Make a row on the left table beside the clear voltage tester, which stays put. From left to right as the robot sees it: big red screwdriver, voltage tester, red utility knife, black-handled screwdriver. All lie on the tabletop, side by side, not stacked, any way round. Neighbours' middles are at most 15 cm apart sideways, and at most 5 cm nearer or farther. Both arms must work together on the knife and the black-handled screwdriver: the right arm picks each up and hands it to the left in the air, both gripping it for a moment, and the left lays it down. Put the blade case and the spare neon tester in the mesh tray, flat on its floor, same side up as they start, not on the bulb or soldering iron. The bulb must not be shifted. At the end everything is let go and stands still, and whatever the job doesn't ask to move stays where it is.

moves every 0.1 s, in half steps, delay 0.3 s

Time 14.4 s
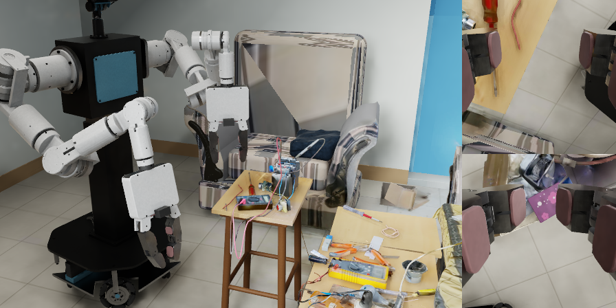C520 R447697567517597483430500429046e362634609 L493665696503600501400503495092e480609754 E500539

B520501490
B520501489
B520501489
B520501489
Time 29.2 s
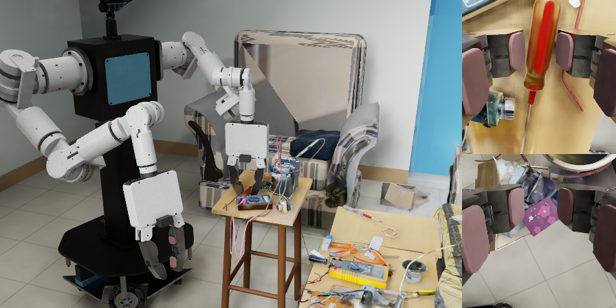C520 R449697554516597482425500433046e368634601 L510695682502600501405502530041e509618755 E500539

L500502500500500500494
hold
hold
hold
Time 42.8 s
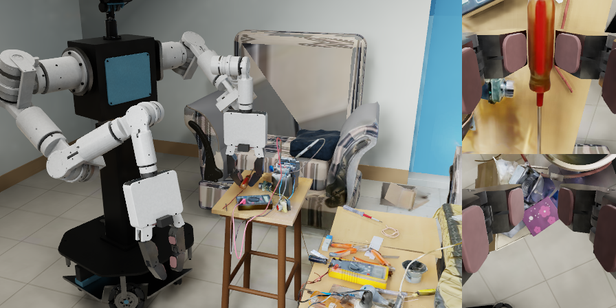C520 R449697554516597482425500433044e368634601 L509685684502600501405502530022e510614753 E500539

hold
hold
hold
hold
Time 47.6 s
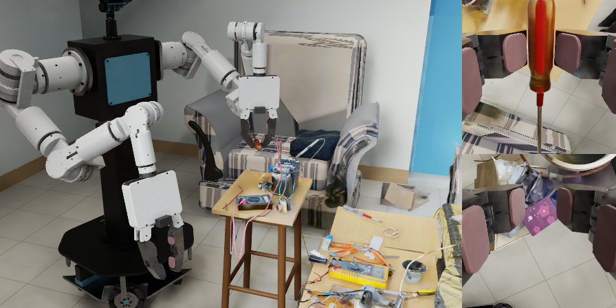C520 R449697554516597482425500434046e368634601 L525660724500600499401500489023e522616773 E500539

L579518583500468500500
L582522580499468498500e524500602
L584532573499468498500e520498600
L587538571500468500500
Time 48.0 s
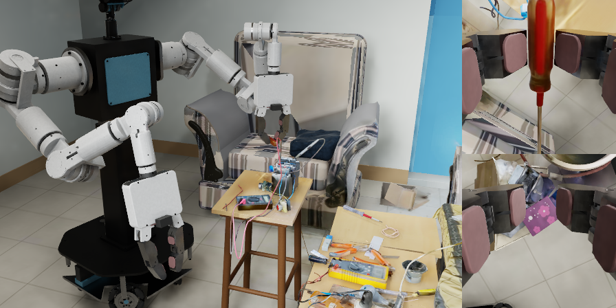C520 R449697554516597482425500434046e368634601 L542663742501600498406500466023e529617792 E500539

L585550559501468502500
L586558551501468502500
L585566537501472502500
L583572528501474502500
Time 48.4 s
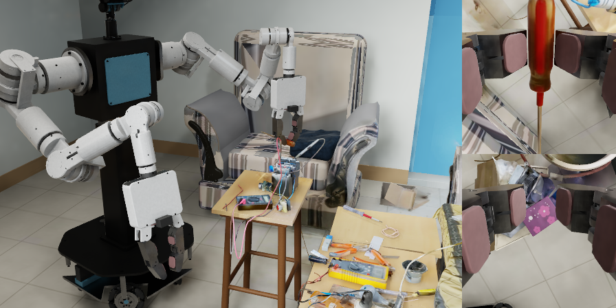C520 R449697554516597482425500434046e368634601 L560671755502600497417500445023e532618809 E500539

L578578516503474500500
L576582508503476500500
L574586502503478503500
L571586499503478503500
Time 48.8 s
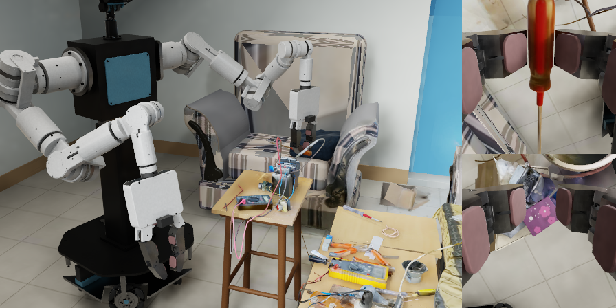C520 R450697554516597482425500433046e368634601 L578685761502600498430500429023e531619814 E500539

L567580497501480502500
L564574496501482502500
L549556496501486502500
L534540498501488502500
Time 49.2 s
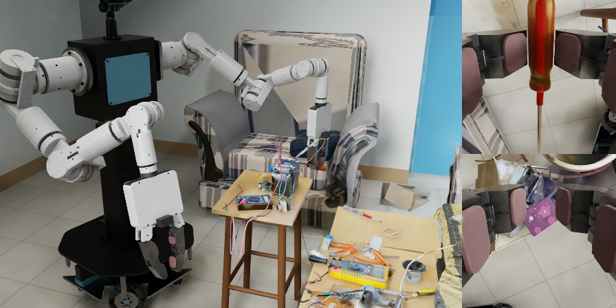C520 R450697554516597482425500433045e368634601 L593703760501600499442500418023e532617810 E500539

L519520498
L504506499
L500500500
hold
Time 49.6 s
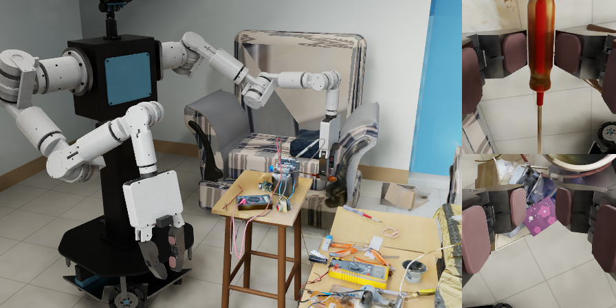C520 R449697554516597482425500434045e368634601 L601713760500600500450500413023e533614803 E500539

hold
hold
hold
hold
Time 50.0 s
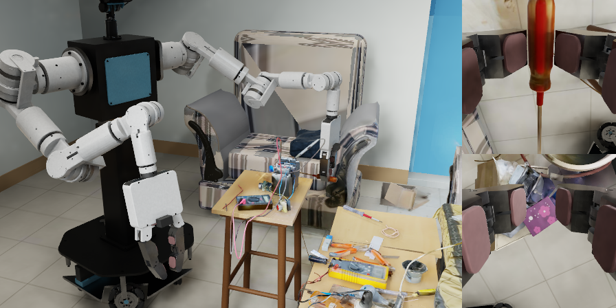C520 R449697554516597482425500434045e368634601 L602712759500600500450500414023e533613803 E500539

hold
hold
hold
hold
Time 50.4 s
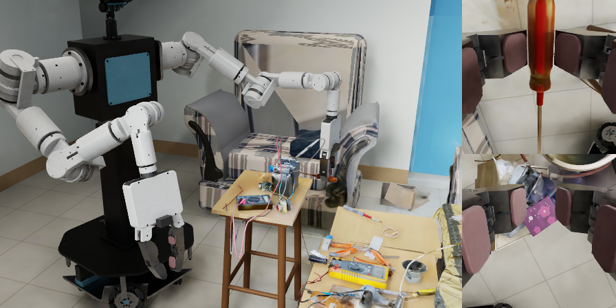C520 R449697554516597482425500434044e368634601 L602712759500600500450500414023e533613803 E500539

hold
hold
hold
hold
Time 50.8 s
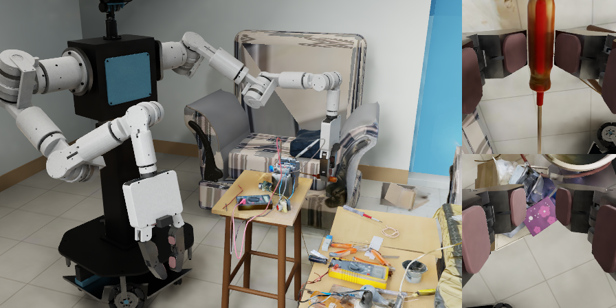C520 R449697554516597482425500434044e368634601 L602712759500600500450500414023e533613803 E500539

hold
hold
hold
hold
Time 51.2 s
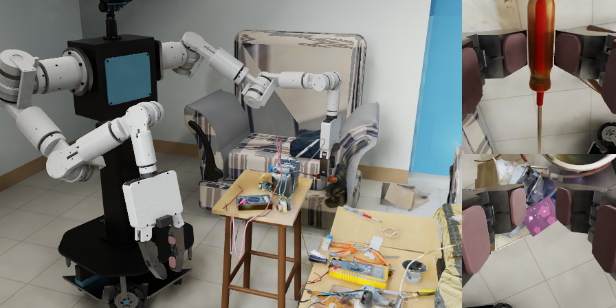C520 R449697554516597482425500434043e368634601 L602712759500600500450500414023e533613803 E500539

B504502496
B508505493
B513508491
B515510490
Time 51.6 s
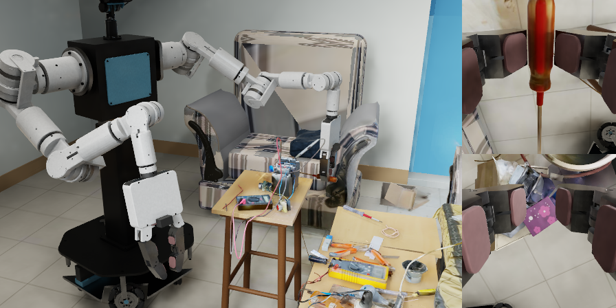C520 R449697554516597482425500434043e368634601 L602712759500600500450500414023e534613802 E500539

B516511489
B516511488
B516511488
B516511487
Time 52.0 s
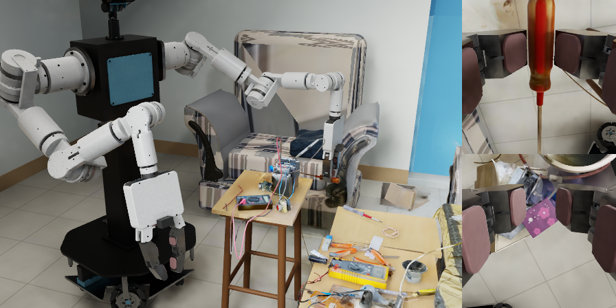C520 R450697552516597482424500435042e370634601 L606712756500600500448500414023e538613800 E500539

B516512487
B517512487
B517512487
B517512488
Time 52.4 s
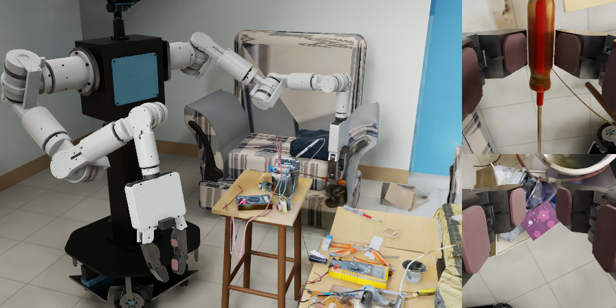C520 R451697550516597481423500436042e372634600 L611712750500600500447500415023e544613796 E500539

B516511488
B516511488
B516511487
B516512487
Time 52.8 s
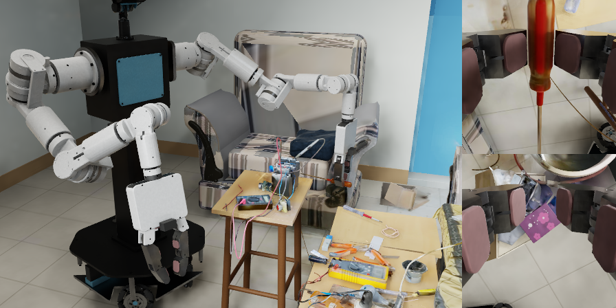C520 R453697548515597481422500438041e374634600 L616712745500600500445500417023e551613792 E500539

B516512487
B516512487
B516512487
B516511488
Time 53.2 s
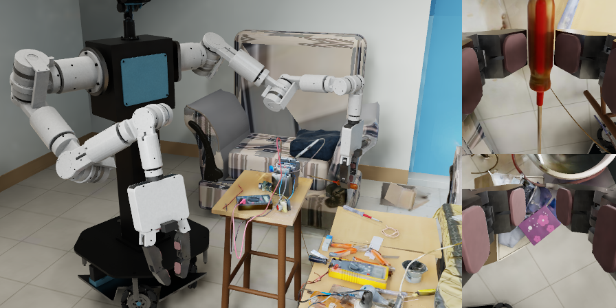C520 R453697546515597481420500440041e376634600 L621712739500600500443500418023e557613787 E500539

B516511488
B516511487
B516512488
B516512487
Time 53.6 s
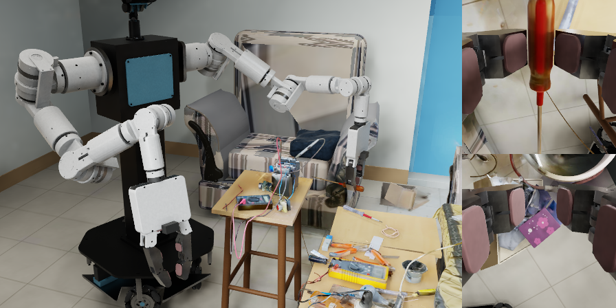C520 R454697544514597480419500441041e378634599 L627712733500600500441500419023e563613783 E500539

B516512487
B516512487
B516511488
B516511488
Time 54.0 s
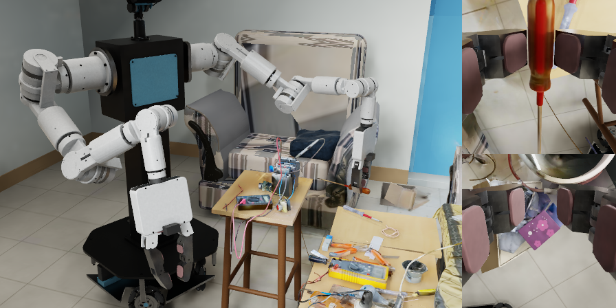C520 R455697542514597480418500443041e380634599 L631712728500600500439500420023e569613779 E500539

B516511487
B516512488
B516512487
B516512487
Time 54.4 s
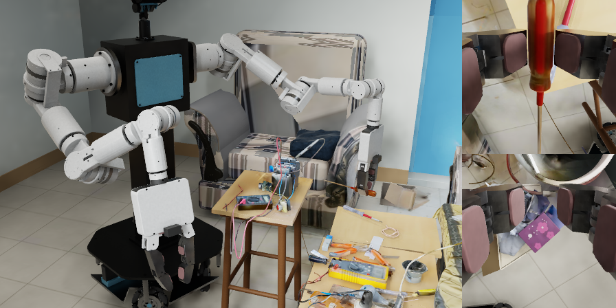C520 R456697540513597480417500445041e382634598 L636712722500600500438500422023e575613774 E500539

B516512488
B516511488
B516511487
B516511487
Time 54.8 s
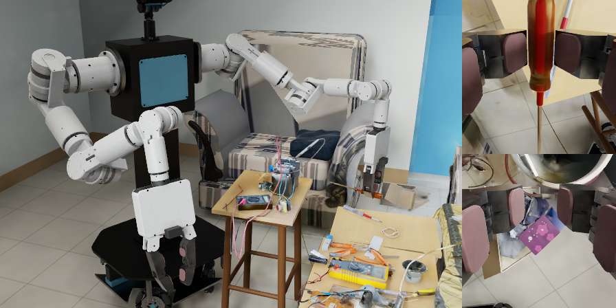C520 R457697538513597479415500447041e384634598 L641712716500600500436500423023e581613769 E500539

B512509491
B508506494
B504504496
hold
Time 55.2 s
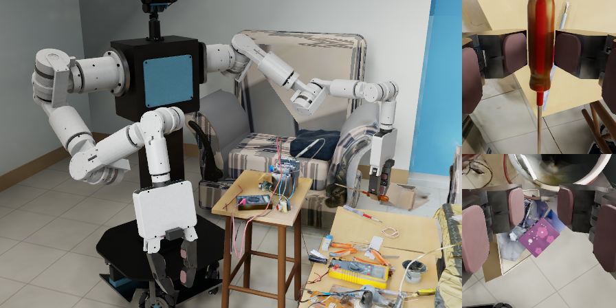C520 R458697536513597479414500449041e386634597 L645712709500600500434500425023e585613765 E500539

hold
hold
hold
hold
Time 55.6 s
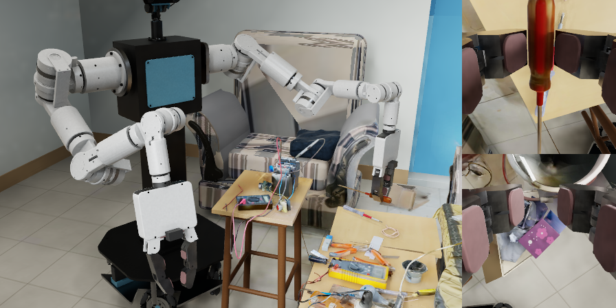C520 R457697535512597479414500449041e387634597 L646712708500600500434500425023e587613763 E500539

hold
hold
hold
hold
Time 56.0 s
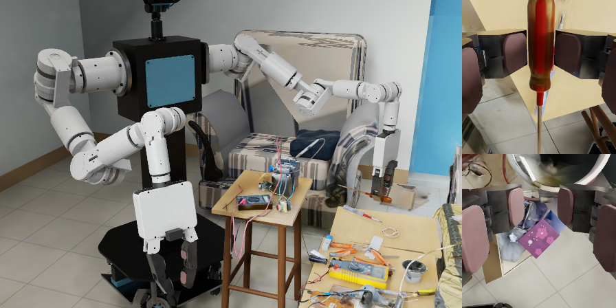C520 R457697535512597479414500449042e387634597 L646712708500600500434500425023e587613763 E500539

hold
hold
hold
hold
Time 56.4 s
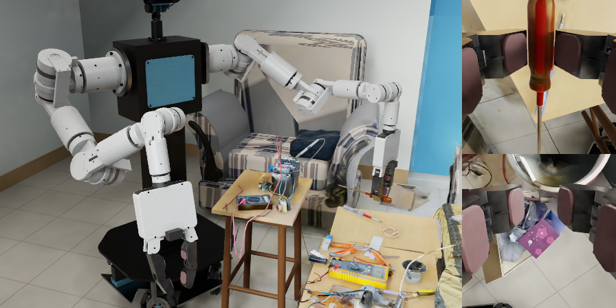C520 R457697535512597479414500449042e387634597 L646712708500600500434500425023e587613763 E500539

hold
hold
hold
hold
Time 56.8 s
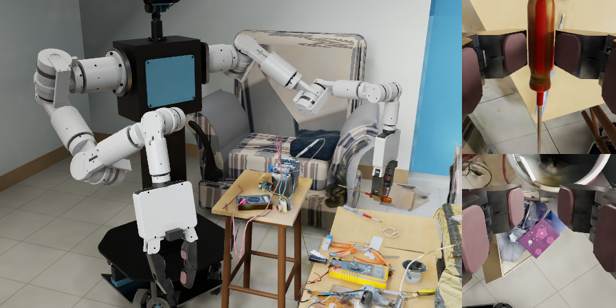C520 R457697535512597479414500449042e387634597 L646712708500600500434500425023e587613763 E500539

hold
hold
hold
hold
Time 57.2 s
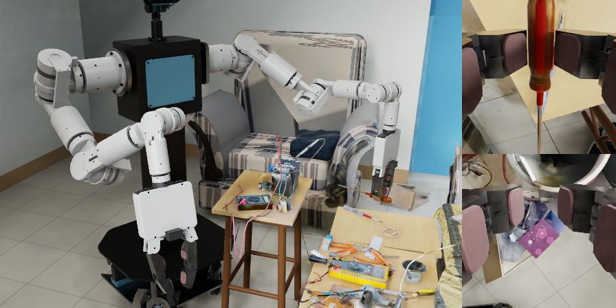C520 R457697535512597479414500449043e387634597 L646712708500600500434500425023e587613763 E500539

hold
hold
hold
hold
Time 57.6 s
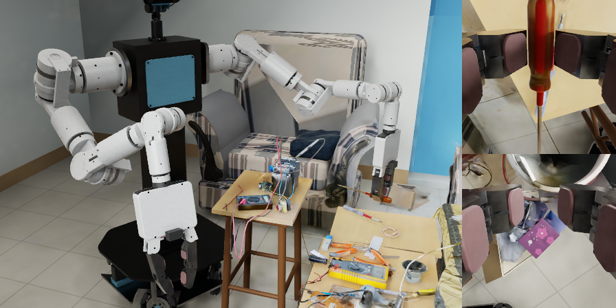C520 R457697535512597479414500449044e387634597 L646712708500600500434500425023e587613763 E500539

hold
hold
hold
hold
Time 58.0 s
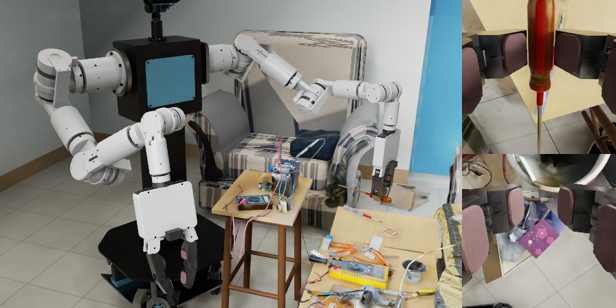C520 R457697535512597479414500449044e387634597 L646712708500600500434500425023e587613763 E500539

hold
hold
hold
hold
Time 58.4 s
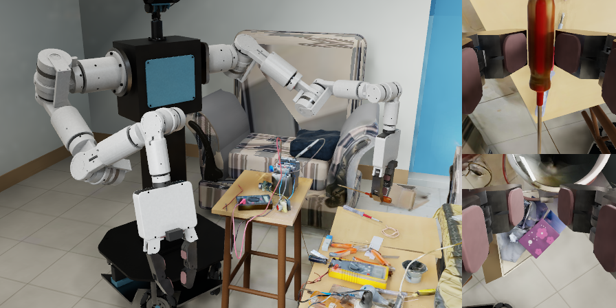C520 R457697535512597479414500449044e387634597 L646712708500600500434500425023e587613763 E500539

hold
hold
hold
hold
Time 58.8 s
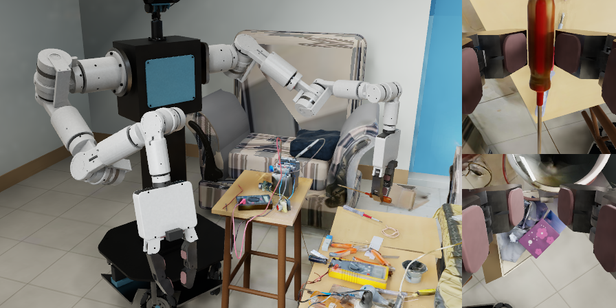C520 R457697535512597479414500449045e387634597 L646712708500600500434500425023e587613763 E500539

hold
hold
hold
hold
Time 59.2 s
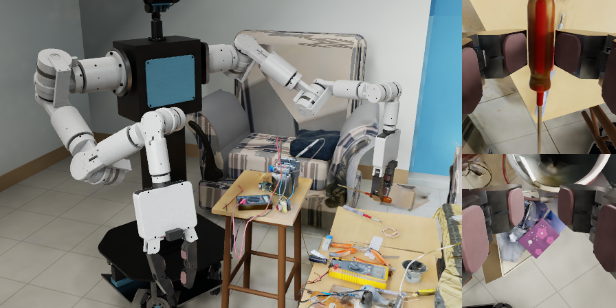C520 R457697535512597479414500449045e387634597 L646712708500600500434500425023e587613763 E500539

hold
hold
hold
hold
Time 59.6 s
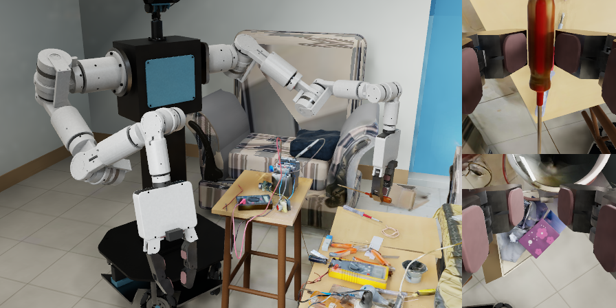C520 R457697535512597479414500449045e387634597 L646712708500600500434500425023e587613763 E500539

hold
hold
hold
hold
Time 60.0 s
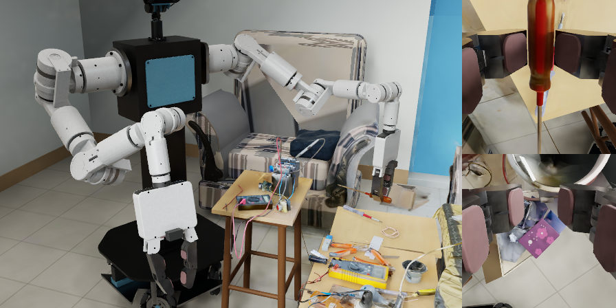C520 R457697535512597479414500449045e387634597 L646712708500600500434500425023e587613763 E500539

hold
hold
hold
hold
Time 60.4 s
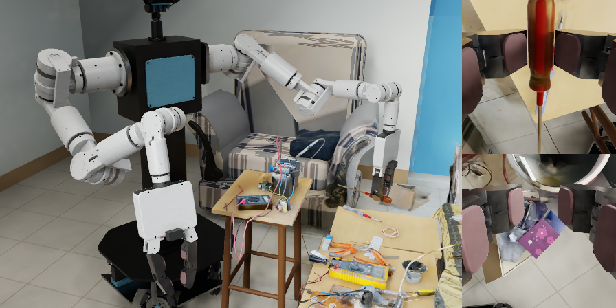C520 R457697535512597479414500449046e387634597 L646712708500600500434500425023e587613763 E500539

hold
hold
hold
hold
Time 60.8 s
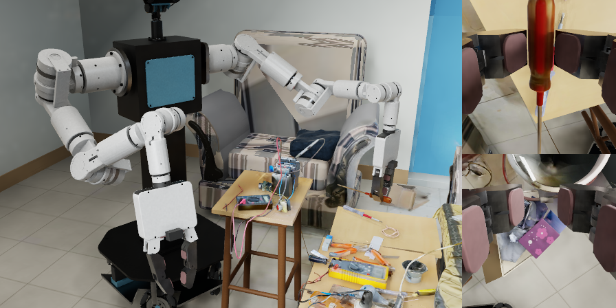C520 R457697535512597479414500449046e387634597 L646712708500600500434500425023e587613763 E500539

hold
hold
hold
hold
